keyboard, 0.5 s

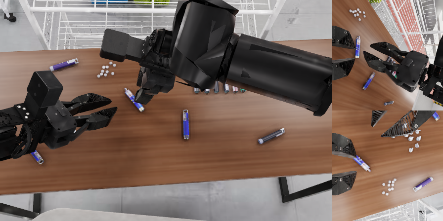R -24 802 339, -31 95 7, 13 -3 99, 27. L -85 756 281, 68 57 46, 62 -11 -78, 19. Camera 901, 5 94 34, 100 -5 0

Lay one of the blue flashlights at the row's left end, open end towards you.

R> d1 w1 k10 e30 j2 L> d8 r4 s2 i5 l2
